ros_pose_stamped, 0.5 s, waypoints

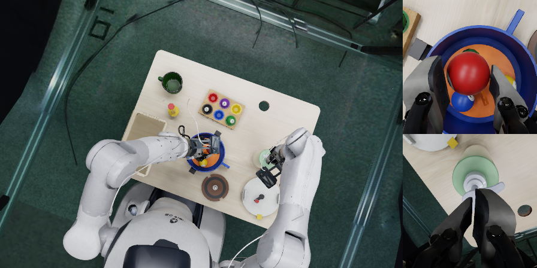R 426 -258 289, -23 13 -97, 50 87 -1, 0. L 394 -32 132, 22 -63 -74, -95 -31 -1, 40. Camera 334 -13 1535, 8 3 -100, 34 -94 0
right_pose: {position: {x: 0.4261, y: -0.2584, z: 0.2887}, orientation: {x: -0.255, y: -0.958, z: -0.031, w: 0.128}}
right_gripper: {position: 0.0000}
left_pose: {position: {x: 0.3945, y: -0.0320, z: 0.1315}, orientation: {x: 0.756, y: -0.547, z: 0.294, w: 0.207}}
left_gripper: {position: 0.0404}

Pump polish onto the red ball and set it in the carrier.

right_pose: {position: {x: 0.4260, y: -0.2582, z: 0.2886}, orientation: {x: -0.255, y: -0.958, z: -0.031, w: 0.128}}
left_pose: {position: {x: 0.3902, y: -0.0204, z: 0.1191}, orientation: {x: 0.773, y: -0.548, z: 0.262, w: 0.183}}
left_gripper: {position: 0.0000}
